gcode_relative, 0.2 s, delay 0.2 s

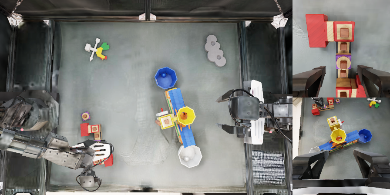R 6 -200 309, 0 59 -81, 100 -7 -4, 56. L -121 202 58, 0 -1 -100, -11 99 -1, 55. Camera -8 10 864, 10 -1 -100, 1 -100 1

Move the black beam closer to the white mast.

T1 G91 G1 X-1.9 Y-9.1 Z-6.9 A0.1 B0.0 C0.5 S55.8
T2 G91 G1 X-0.2 Y0.6 Z-0.5 A0.0 B0.0 C0.0 S55.8
